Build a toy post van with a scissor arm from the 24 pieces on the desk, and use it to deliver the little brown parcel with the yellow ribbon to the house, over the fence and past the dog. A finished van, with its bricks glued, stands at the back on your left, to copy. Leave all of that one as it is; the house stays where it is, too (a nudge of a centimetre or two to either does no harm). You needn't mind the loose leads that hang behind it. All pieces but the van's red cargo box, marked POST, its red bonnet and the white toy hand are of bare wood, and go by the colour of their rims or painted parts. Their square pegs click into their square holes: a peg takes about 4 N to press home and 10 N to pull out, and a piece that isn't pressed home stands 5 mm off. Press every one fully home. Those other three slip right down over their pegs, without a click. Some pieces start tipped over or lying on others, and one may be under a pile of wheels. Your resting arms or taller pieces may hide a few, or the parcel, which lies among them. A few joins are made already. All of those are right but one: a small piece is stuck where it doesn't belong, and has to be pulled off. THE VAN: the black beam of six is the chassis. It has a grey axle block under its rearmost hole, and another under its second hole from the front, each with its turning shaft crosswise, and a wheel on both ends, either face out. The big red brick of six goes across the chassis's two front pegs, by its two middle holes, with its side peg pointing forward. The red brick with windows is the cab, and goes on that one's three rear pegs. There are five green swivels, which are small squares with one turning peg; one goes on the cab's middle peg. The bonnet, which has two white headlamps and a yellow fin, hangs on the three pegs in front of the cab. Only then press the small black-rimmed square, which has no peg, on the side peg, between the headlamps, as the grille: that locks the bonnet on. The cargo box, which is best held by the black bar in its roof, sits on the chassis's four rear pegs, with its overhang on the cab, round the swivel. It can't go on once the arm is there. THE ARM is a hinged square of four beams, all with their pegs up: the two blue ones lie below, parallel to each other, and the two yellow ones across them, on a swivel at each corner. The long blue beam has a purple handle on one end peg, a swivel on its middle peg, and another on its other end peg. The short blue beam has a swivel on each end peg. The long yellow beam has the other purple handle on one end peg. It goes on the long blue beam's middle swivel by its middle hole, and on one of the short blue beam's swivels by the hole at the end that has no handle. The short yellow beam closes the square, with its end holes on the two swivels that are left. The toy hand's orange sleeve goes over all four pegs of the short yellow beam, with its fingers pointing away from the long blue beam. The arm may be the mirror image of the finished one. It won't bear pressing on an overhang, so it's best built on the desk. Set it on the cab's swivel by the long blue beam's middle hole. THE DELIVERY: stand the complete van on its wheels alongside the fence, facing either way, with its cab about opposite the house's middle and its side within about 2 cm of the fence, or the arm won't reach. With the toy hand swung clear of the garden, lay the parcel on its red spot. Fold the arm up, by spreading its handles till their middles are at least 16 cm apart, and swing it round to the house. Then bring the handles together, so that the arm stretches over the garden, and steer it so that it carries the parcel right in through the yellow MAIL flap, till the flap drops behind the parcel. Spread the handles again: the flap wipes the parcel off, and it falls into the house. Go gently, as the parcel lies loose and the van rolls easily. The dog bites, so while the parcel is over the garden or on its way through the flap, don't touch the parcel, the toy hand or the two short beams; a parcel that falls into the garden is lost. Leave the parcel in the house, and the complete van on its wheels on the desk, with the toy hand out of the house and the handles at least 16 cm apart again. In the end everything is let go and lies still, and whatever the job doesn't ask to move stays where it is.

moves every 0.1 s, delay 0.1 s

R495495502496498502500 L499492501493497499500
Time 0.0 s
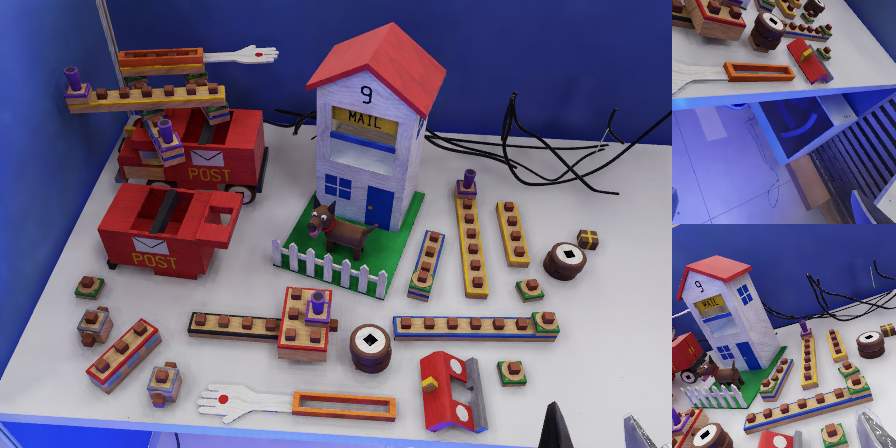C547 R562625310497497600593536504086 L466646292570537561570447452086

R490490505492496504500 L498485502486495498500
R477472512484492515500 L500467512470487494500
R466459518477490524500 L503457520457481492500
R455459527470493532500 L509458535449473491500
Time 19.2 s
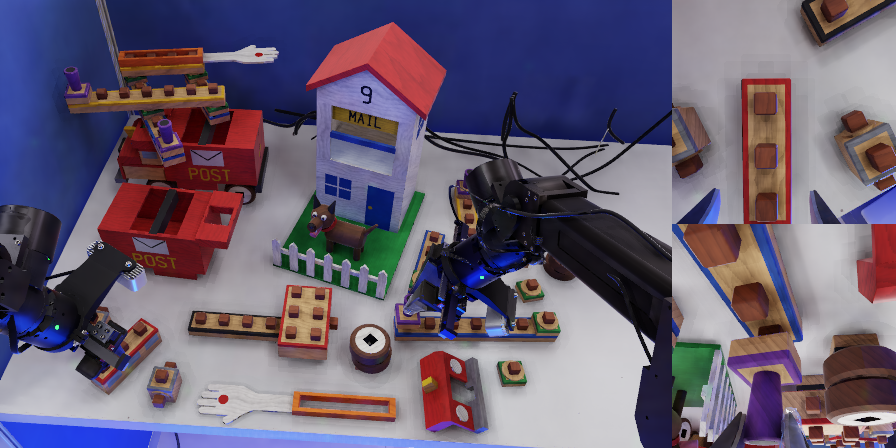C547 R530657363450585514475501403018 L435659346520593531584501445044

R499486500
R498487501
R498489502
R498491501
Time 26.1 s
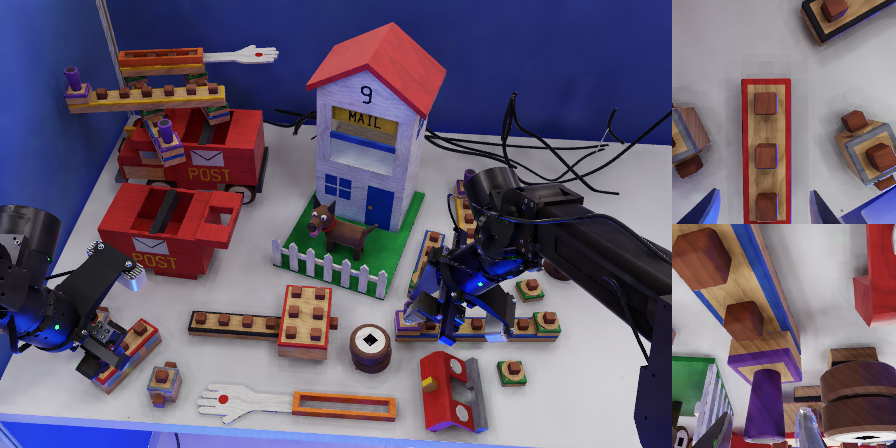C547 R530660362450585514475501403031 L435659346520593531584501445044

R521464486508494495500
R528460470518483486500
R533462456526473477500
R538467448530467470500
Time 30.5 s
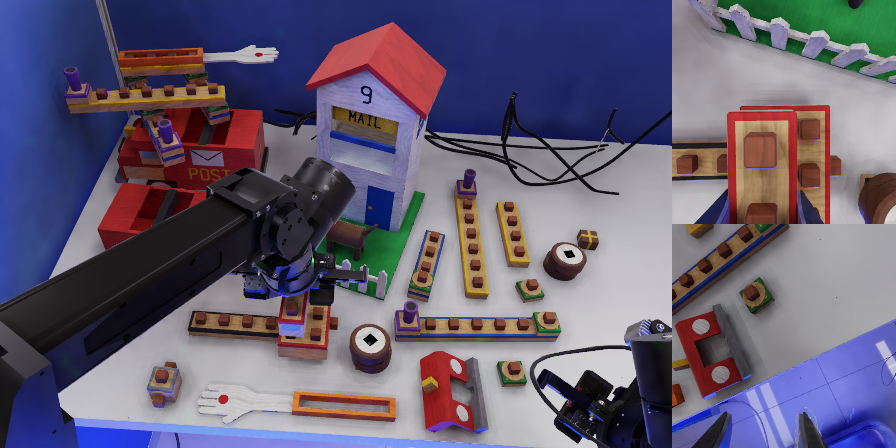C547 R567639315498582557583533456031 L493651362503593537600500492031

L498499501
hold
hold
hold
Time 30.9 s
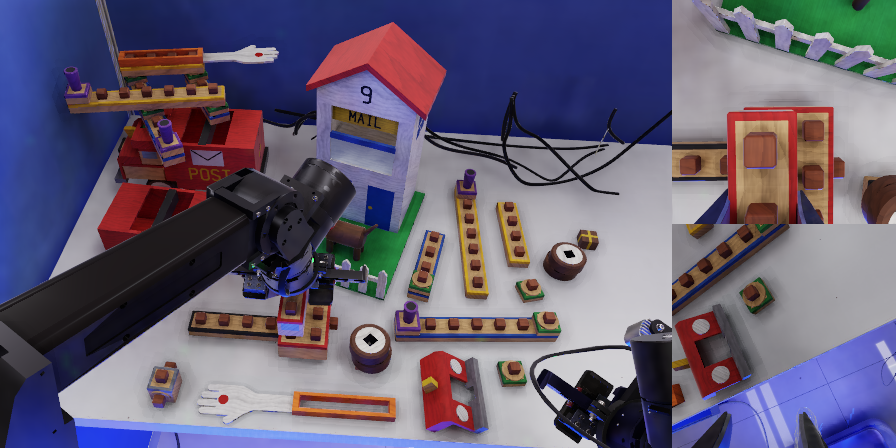C547 R567639315498582557583533456031 L492651362502593537600500493031

L499502500
L498504501499500501490
L499504501
L499505500
L499506499
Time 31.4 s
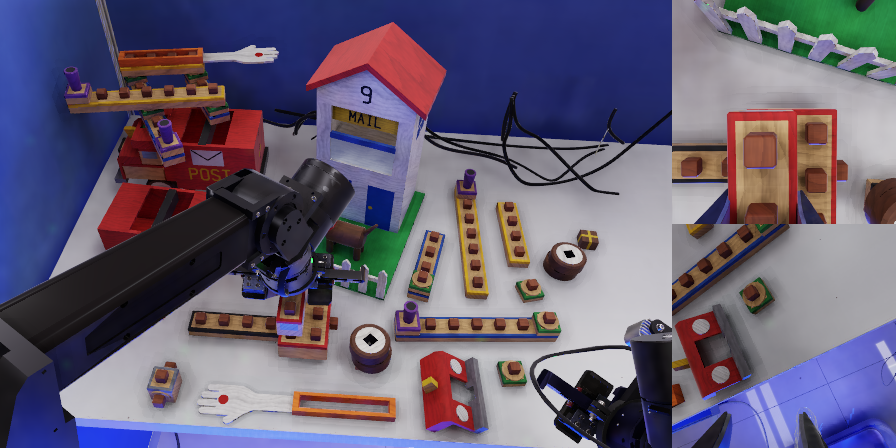C547 R567639315498582557583533456031 L492652362502593537600501493031

L500504500
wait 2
L500504500
L500506500
L501508501
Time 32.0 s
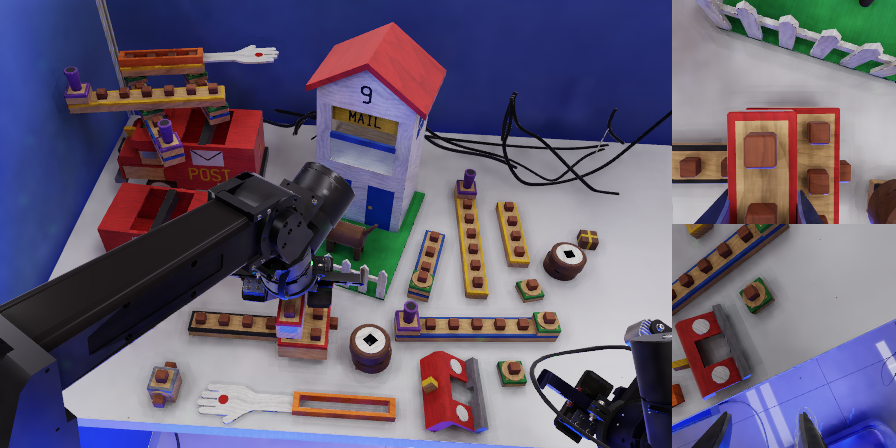C547 R567639315498582557583533456031 L492653362502593537600501493031

L501508501
L500506500
L500504500
L500503500
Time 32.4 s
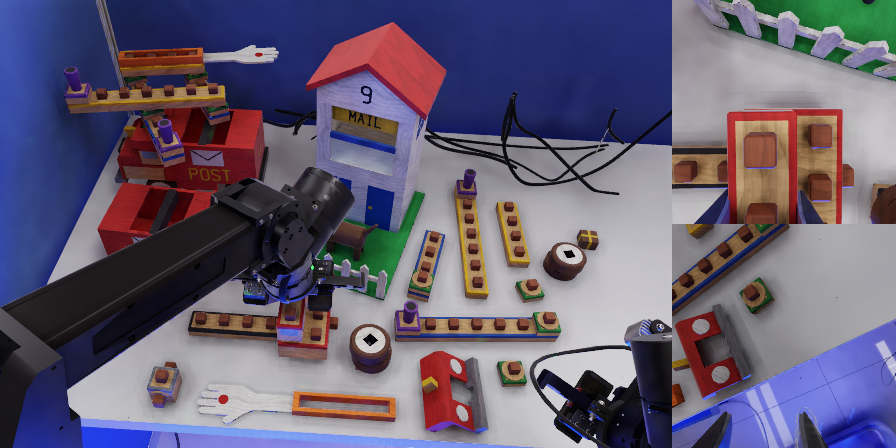C547 R567639315498582557583533456031 L492655362502593537600501493031

L500502500
hold
L500502500
hold
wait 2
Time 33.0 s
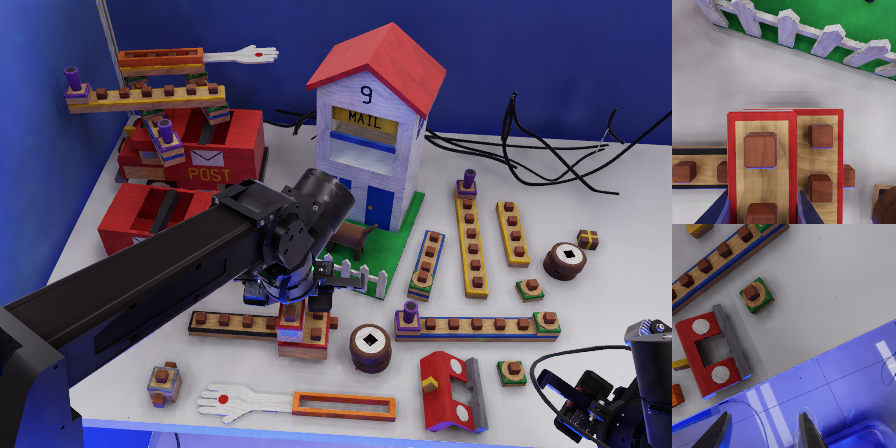C547 R567639315498582557583533456031 L492655362501593537600501493031

hold
L499504497499501500490
L498507494497501501490
L497511491495501501490
L496515488493501502490
L495519485492501503490
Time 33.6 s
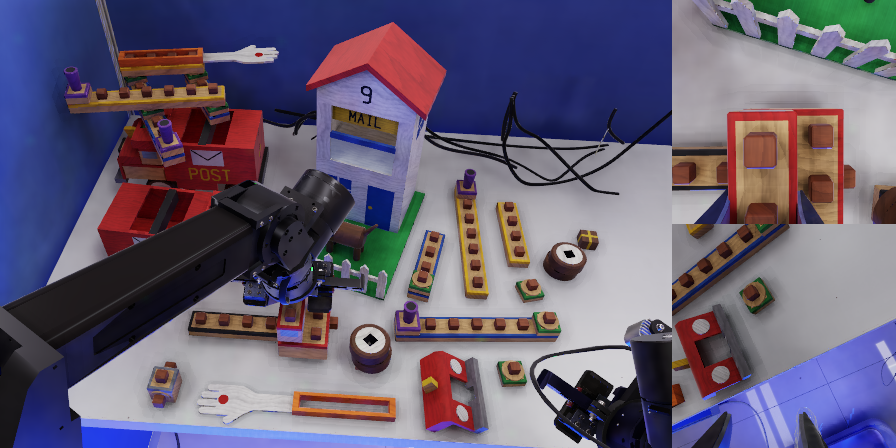C547 R567639315498582557583533456031 L492656363502593537600501493031

L493522482490501504490
L492526479489501504490
L491529477487502505490
L490533474485502506490
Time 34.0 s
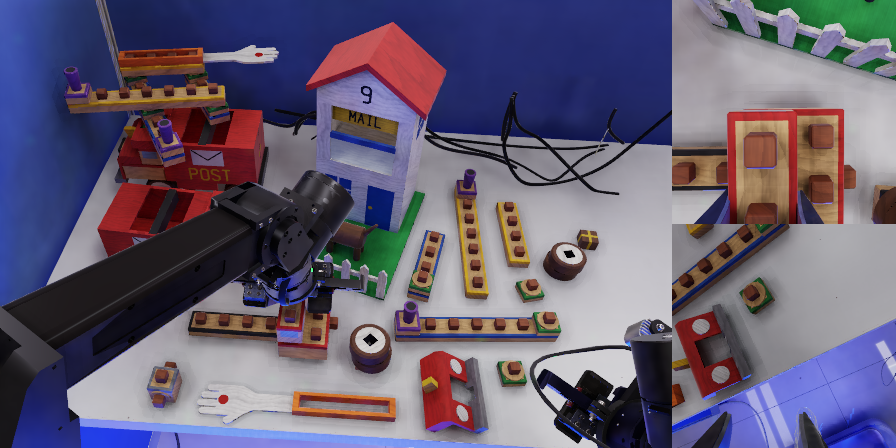C547 R567639315498582557583533456031 L492656362502593537600501493031

L489536470484502506490
L488539467482502507490
L487540464481502507490
L486542463480502507490
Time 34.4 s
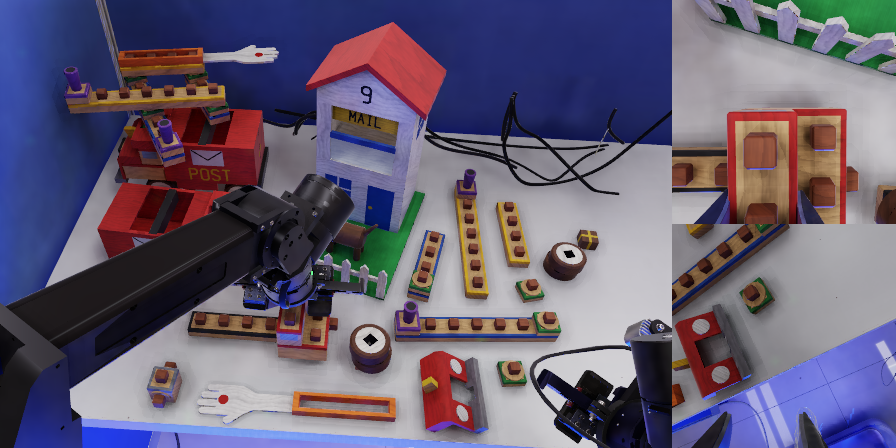C547 R567639315498582557583533456031 L492657362502593537600501493031

L486544461479503508490
L486544461479503508490
L486543461479502508490
L486543461479502508490
L485543462479502508490
L485543462479502508490
L485543461479502508490
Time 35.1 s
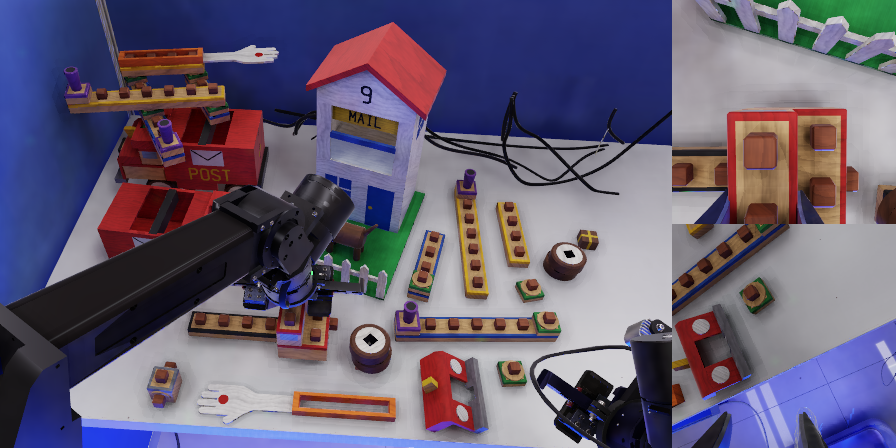C547 R567639315498582557583533456031 L492657362502593537600501493031

L486543461479502507490
L486543462479502507490
L488536467482502506490
L491530472485502505490
L494520482490502503490
L497509491495501502490
L500503496498501501490
L502495503502501499490
L500490501501494499490
L500485499500488499490
L498487498500479500490
L497492496501473500490
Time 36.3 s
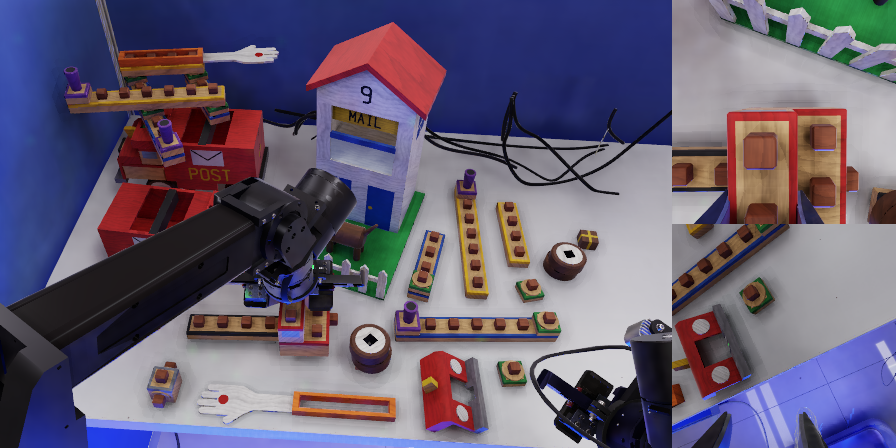C547 R567639315498582557583533456031 L492655362499593536600500502031

L496498494500470501490
L494498494500469501490
L494501496501477501490
L494504497501485501490
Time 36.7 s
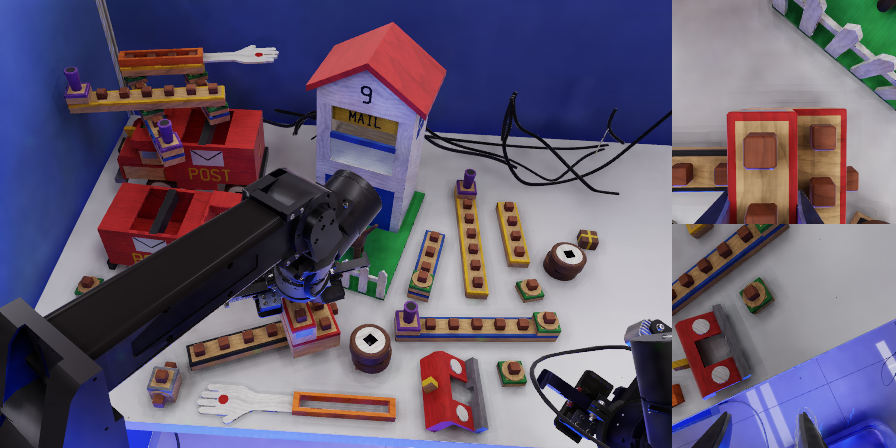C547 R567639315498582557583533456031 L492655361487593533594501535031

L497506499501493501490
L498505500502497501490
L499502501
L499501501
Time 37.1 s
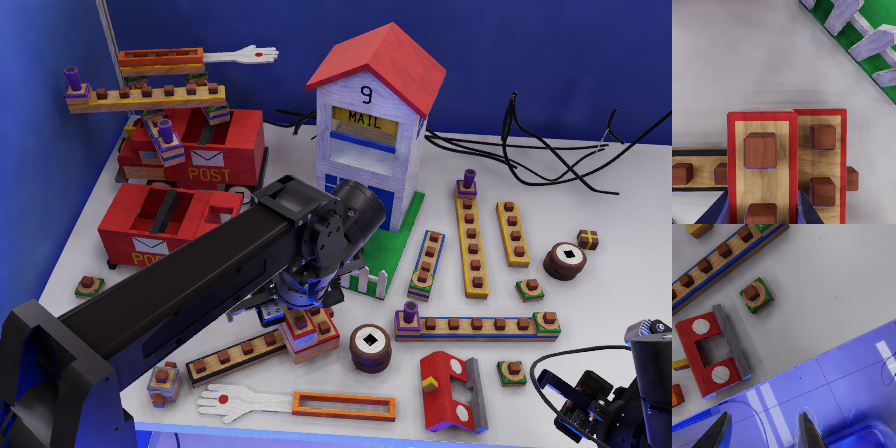C547 R567639315498582557583533456031 L491657360484593532591501542031

hold
hold
hold
hold
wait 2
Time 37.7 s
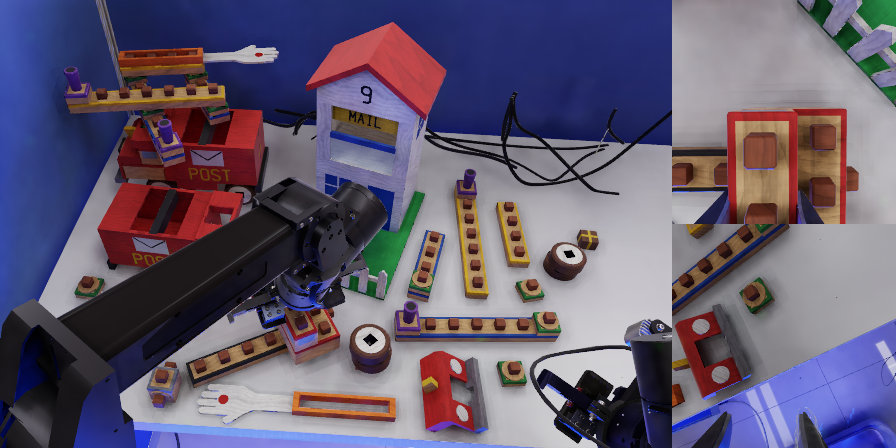C547 R567639315498582557583533456031 L491657360483593533591501542031

L499500501500499500514
L499500501500499500514
L500500500500500500513
hold
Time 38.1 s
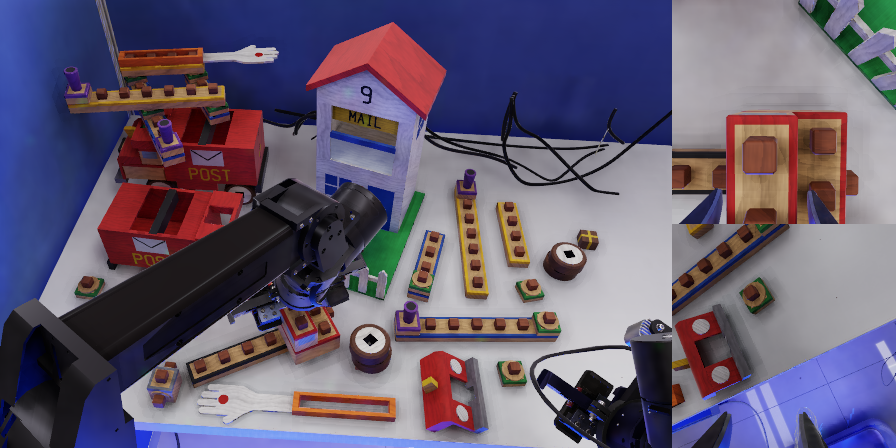C547 R567639315498582557583533456031 L491657361483593533590501544043

hold
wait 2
L501493496
L502486494
L502477491
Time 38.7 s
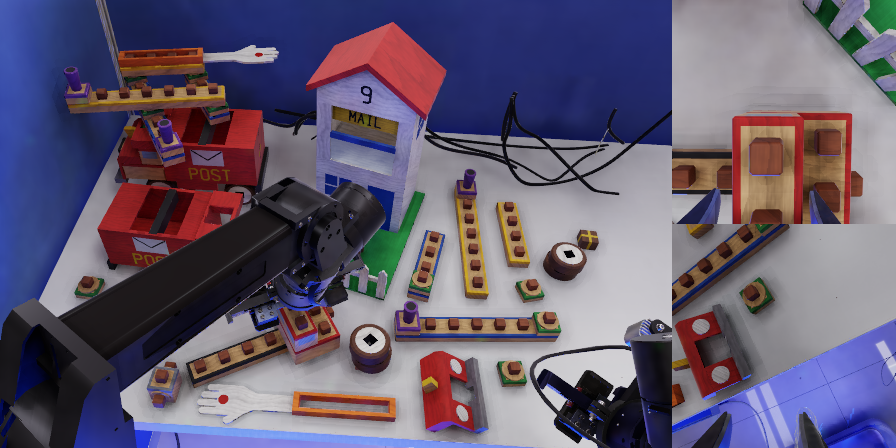C547 R567639315498582557583533456031 L491657360482593533590502543044

L500471490499501500500
L481476490495507501500
L464484489491512501500
L448491485488519500500
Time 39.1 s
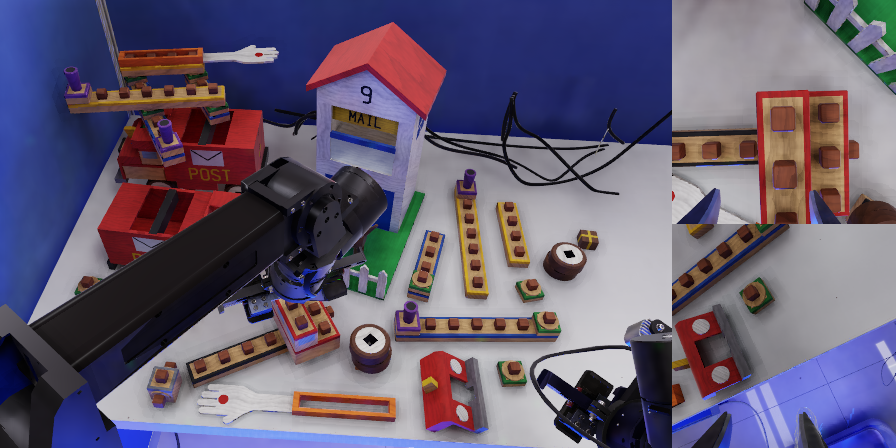C547 R567639315498582557583533456031 L488648356483594530592504538044

L442495483487523499500
L445499476488526497500
L448503471490527495500
L459509469492525494500
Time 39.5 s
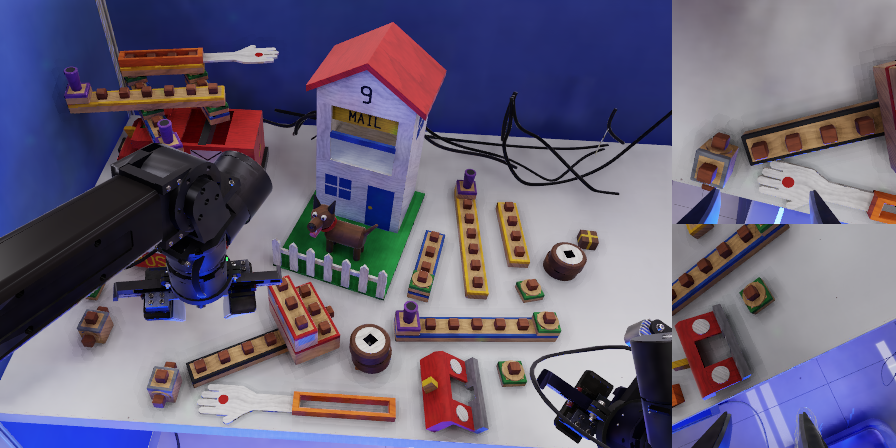C547 R567639315498582557583533456031 L464647348490598517599508513044

L468513472495523493500
L484523484497515494500
L496529494499509496500
L503526502501504497500
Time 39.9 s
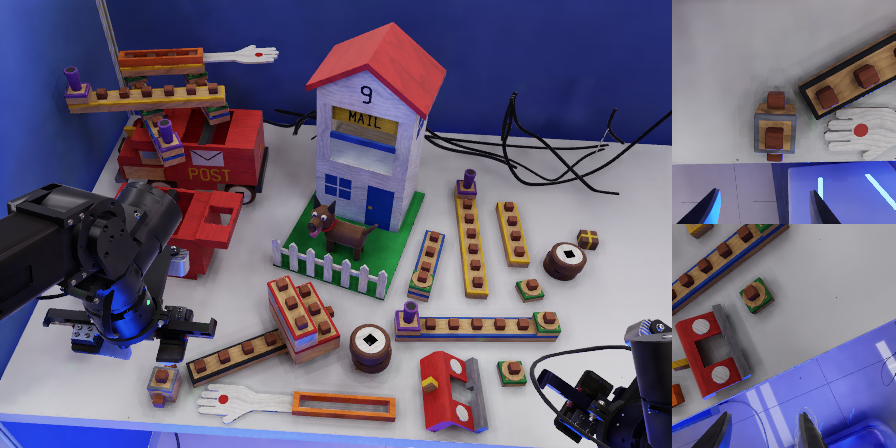C547 R567639315498582557583533456031 L451653338498599511600503491044

L504520503501502498500
L504511504
L503505502
L503502501
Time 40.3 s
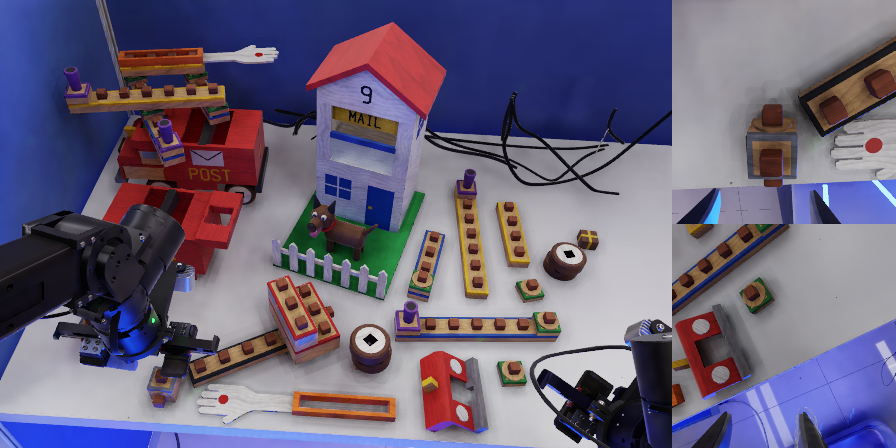C547 R567639315498582557583533456031 L452659339499599512599503488044

L503502500
L502502500
L502502500
L502502500
L501501499
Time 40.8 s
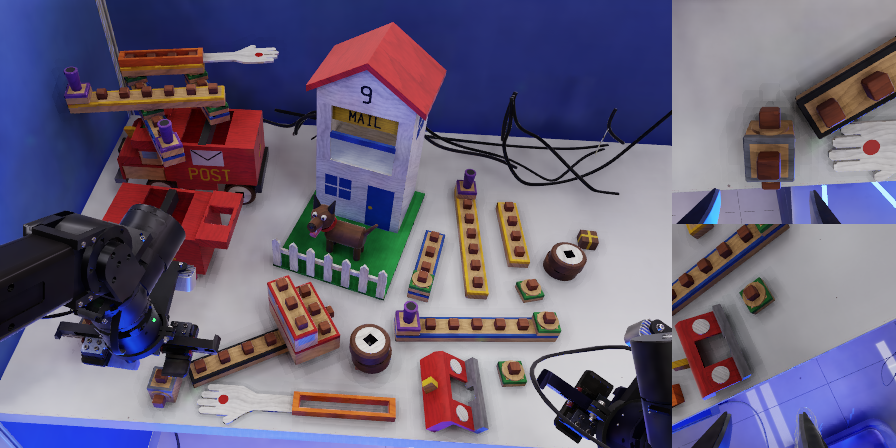C547 R567639315498582557583533456031 L452659339500599512599502488044

hold
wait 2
L500508501
L500517502
L501525503
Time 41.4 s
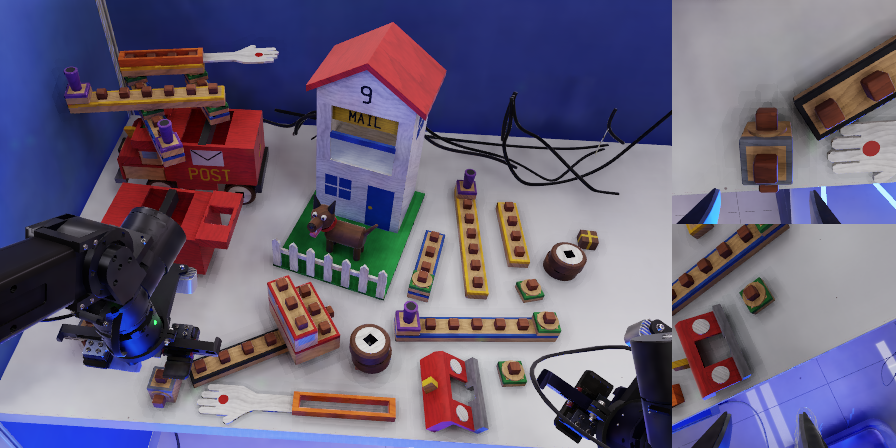C547 R567639315498582557583533456031 L452661339500599512599501488044

L501527505
L501521505
L501515505
L501507503501500499460
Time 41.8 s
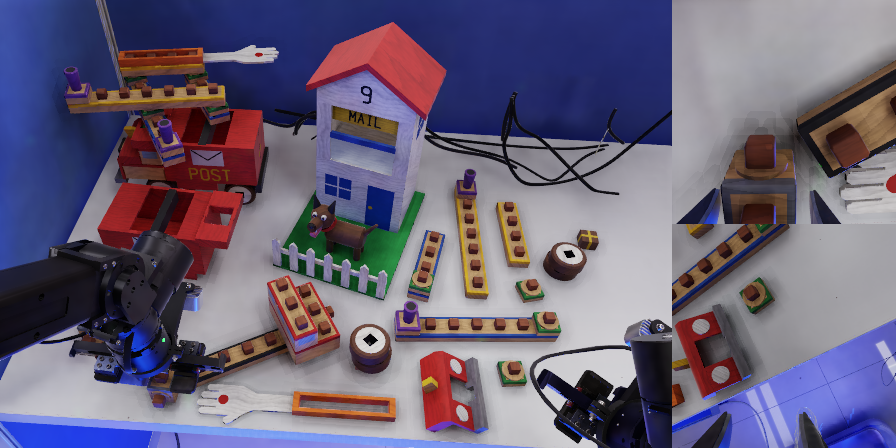C547 R567639315498582557583533456031 L452670339500599511599501487044

L500502502501500499460
L500500501500500500470
L500500501500500500470
L500500500500500500470
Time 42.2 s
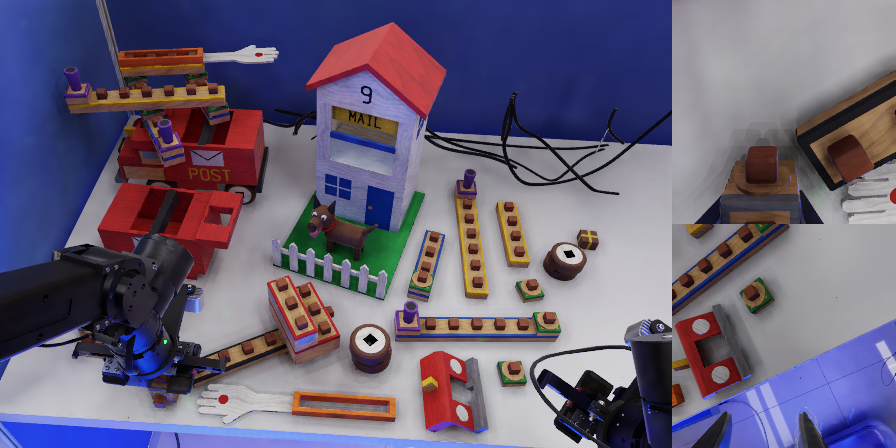C547 R567639315498582557583533456031 L453671340501599512599501487031

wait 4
L500490501
L500481501
L498471509
L495466517
L488473533500502500490
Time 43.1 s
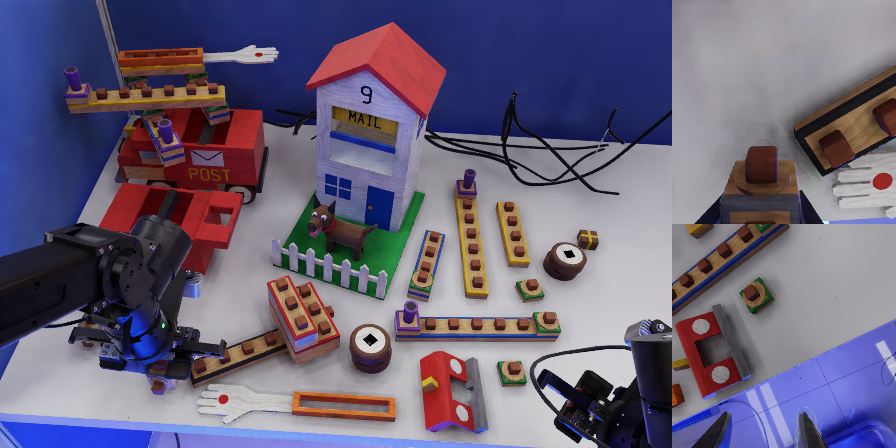C547 R567639315498582557583533456031 L453664343501599512599501488031

L483485542498503501490
L486500531498503501490
L492508514
L499507502
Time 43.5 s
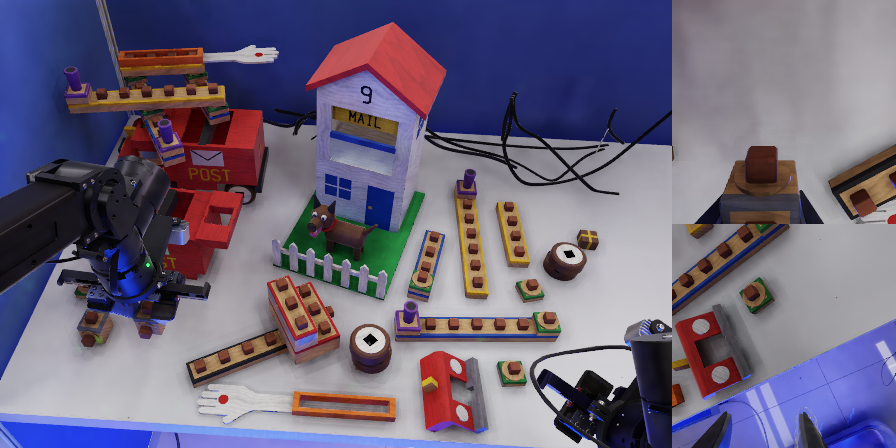C547 R567639315498582557583533456031 L447660357500599513599501486031

hold
L501498501
L501498501
L501498501
L500498501
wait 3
L509503499
L518507498
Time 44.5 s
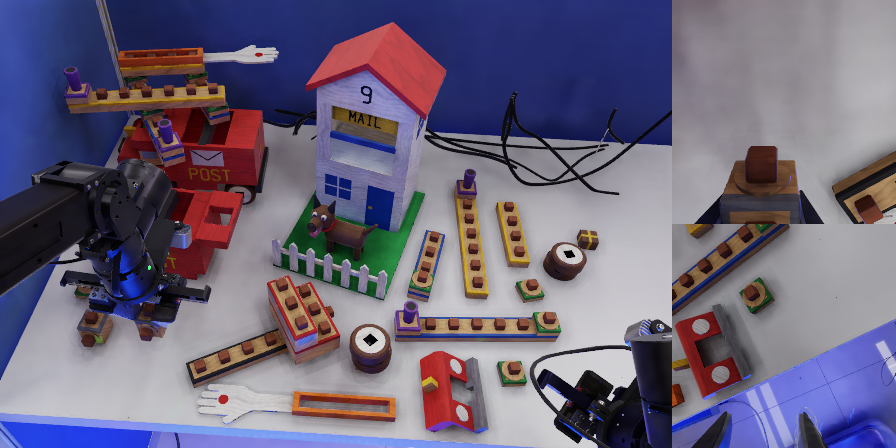C547 R567639315498582557583533456031 L447661357501599512599501485031

L525516498
L526525497
L516524497
L506519499
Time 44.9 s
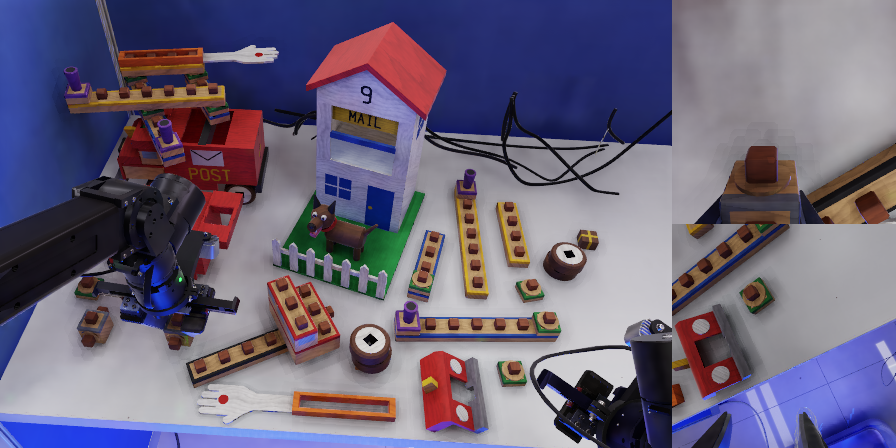C547 R567639315498582557583533456031 L456667356502599511599500483031

L500510501
L498506501
L498503499
L498503499
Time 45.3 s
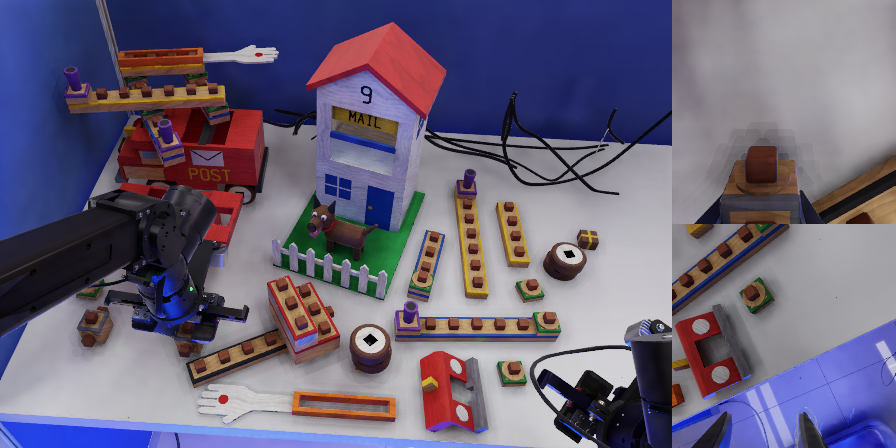C547 R567639315498582557583533456031 L458670356502599512599500483031

L497503499
L497503499
L498503499
hold
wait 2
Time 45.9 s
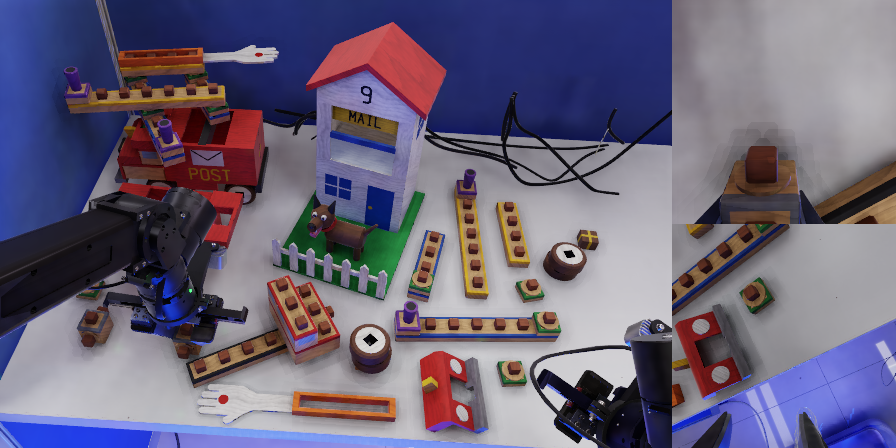C547 R567639315498582557583533456031 L457670356502599512599500484031

hold
hold
L499500501
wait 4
L500501500
L500504500
L500504500
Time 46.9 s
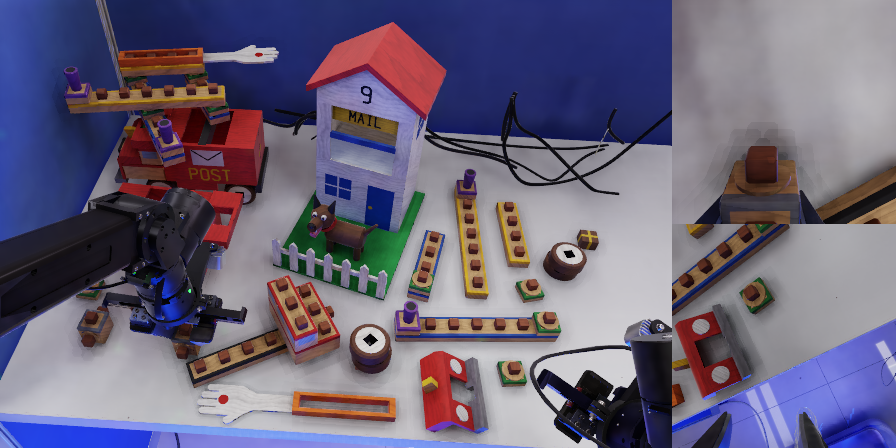C547 R567639315498582557583533456031 L457671356501599512599500485031

L500503499
hold
hold
hold
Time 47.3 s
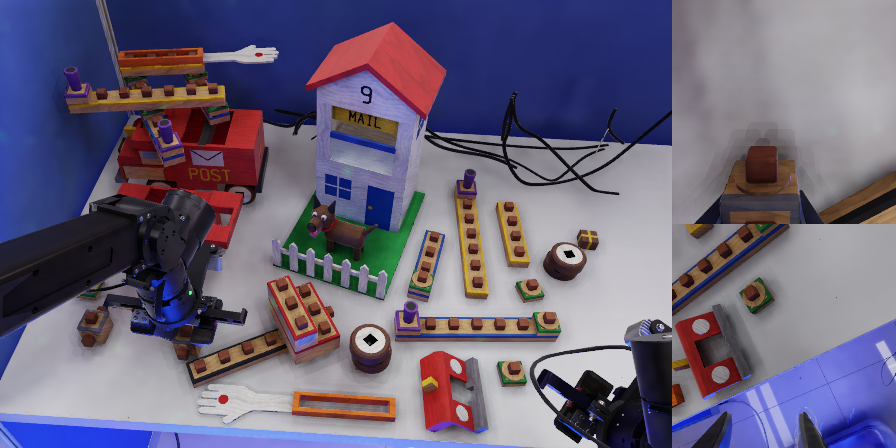C547 R567639315498582557583533456031 L457671356501599512599500485031

hold
L500501500500499500515
L500501500500499500515
L499501500500499500513
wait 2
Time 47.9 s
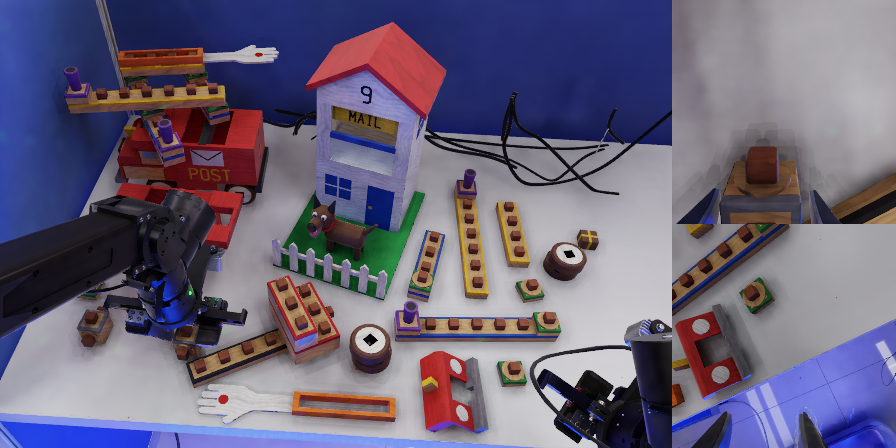C547 R567639315498582557583533456031 L457672356501599512599500485044

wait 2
L500492499
L500484498
L500472497
L500461496
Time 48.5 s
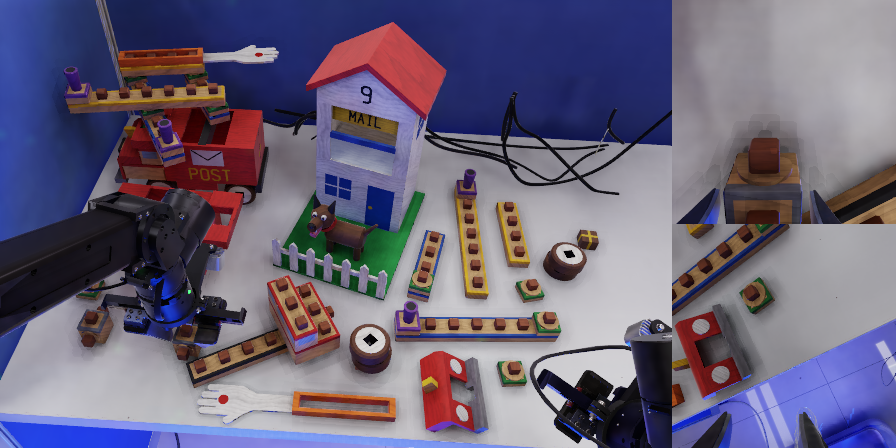C547 R567639315498582557583533456031 L457669355501599511599500485044

L503467497500488497500
L507478497498477495500
L515490497496459492500
L521494497495447490500
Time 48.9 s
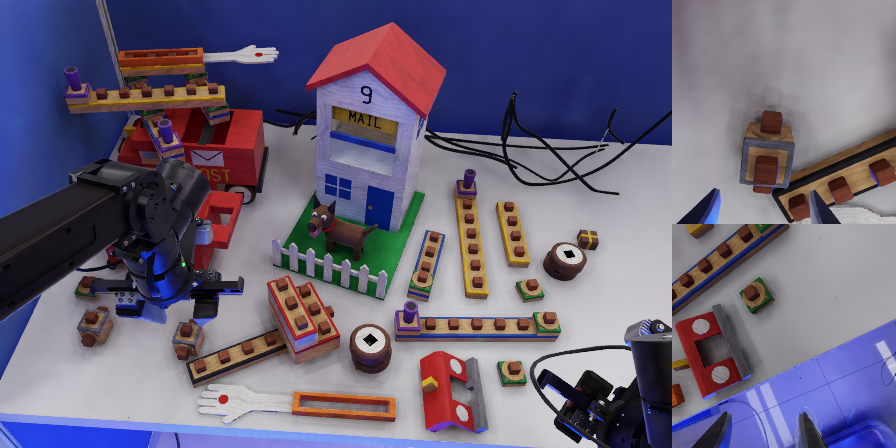C547 R567639315498582557583533456031 L458659356502599512600498505044

L524498495494439488500
L523499495494437488500
L523498496493436489500
L523499497492435489500
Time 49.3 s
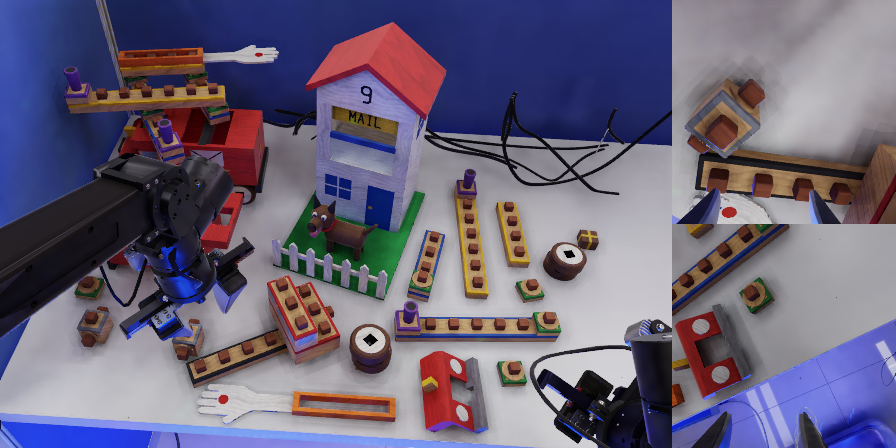C547 R567639315498582557583533456031 L466658355507599509570489570044

L523500495491435490500
L523500495491435490500
L521502494491442492500
L519503495491448493500
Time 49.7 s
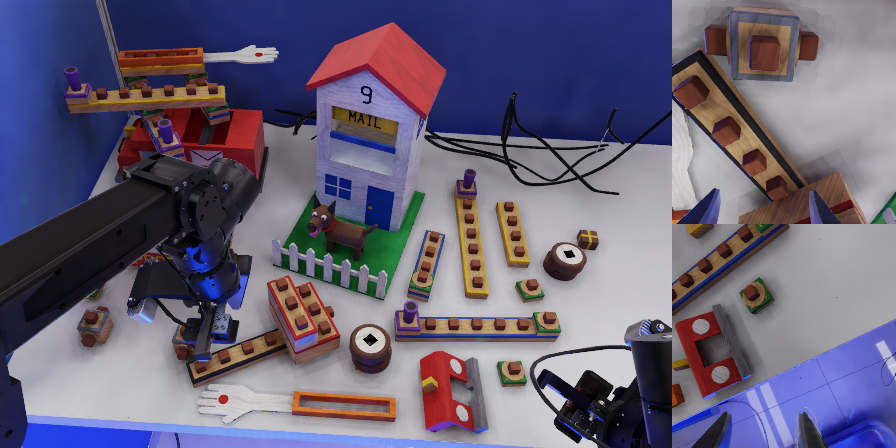C547 R567639315498582557583533456031 L473658355511599507498493600044

L513507496493465495500
L508510497496480497500
L504507498498492498500
L502503499
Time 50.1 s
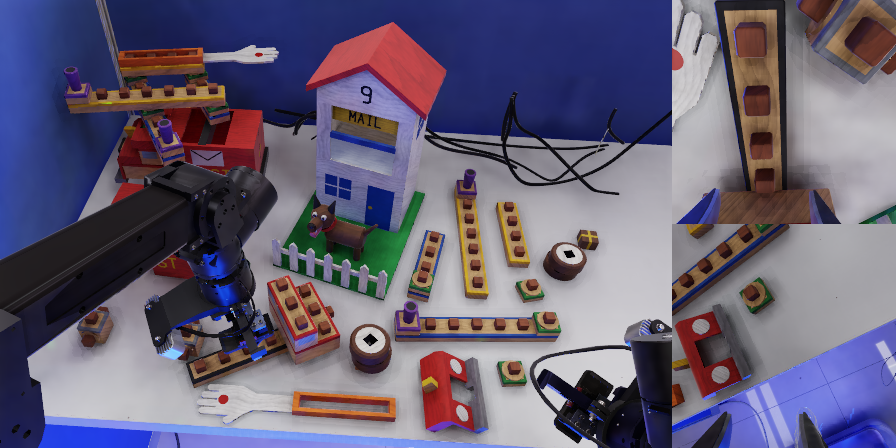C547 R567639315498582557583533456031 L477661354512599506459499591044

L502500498
L502500498
L502500498
L502500498
hold
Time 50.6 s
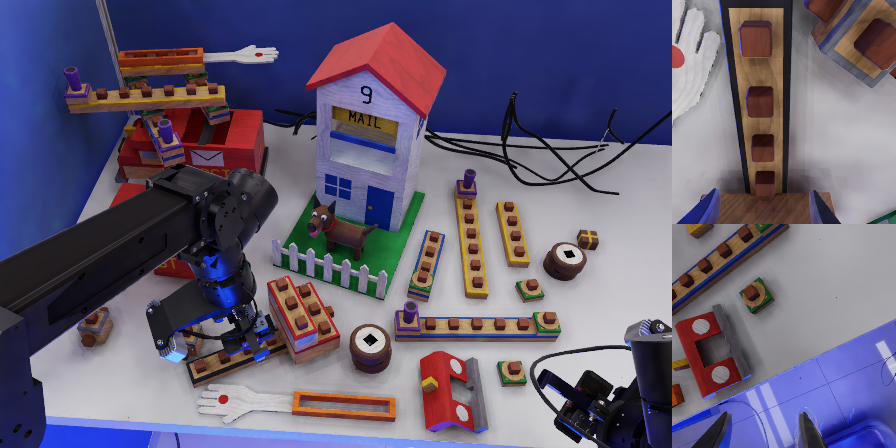C547 R567639315498582557583533456031 L478661354513599506458500591044

hold
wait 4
L501508501
L502517501
L503525502
